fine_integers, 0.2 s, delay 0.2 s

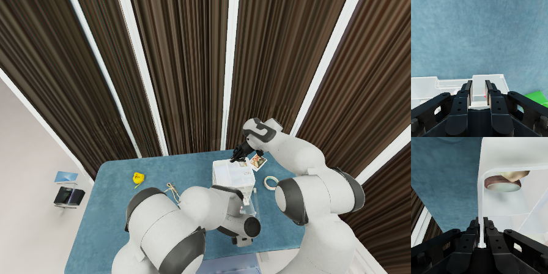R 591 -79 241, -7 62 -78, -99 -12 0, 5. L 297 -56 80, 39 11 -91, -14 99 6, 20. Camera -70 67 1103, 70 1 -71, -1 -100 -2
59101,-7875,24103,-19520,17301,6795,507,29742,-5558,7984,-1771,27262,1264,1972

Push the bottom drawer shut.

58684,-7901,23318,-19683,17302,6768,0,34573,-5404,6104,-1456,26808,1364,2004
